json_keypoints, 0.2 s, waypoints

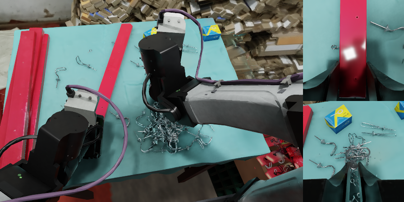R 404 -135 86, 90 -25 -35, -25 -97 5, 12. L 242 78 23, 73 -27 -62, -35 -94 0, 39. Camera 51 -3 549, 43 -14 -89, -17 -98 7
{"right": {"points": [295.8, -104.8, 127.6, 408.2, -119.4, 85.1, 400.3, -150.1, 86.7]}, "left": {"points": [154.3, 111.2, 98.0, 231.7, 50.9, 23.0, 252.3, 105.8, 23.1]}}

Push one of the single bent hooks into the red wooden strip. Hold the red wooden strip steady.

{"right": {"points": [329.5, -117.8, 125.5, 449.5, -122.4, 116.4, 447.0, -142.3, 116.2]}, "left": {"points": [154.1, 111.3, 97.9, 232.5, 53.0, 23.1, 251.5, 103.8, 23.1]}}
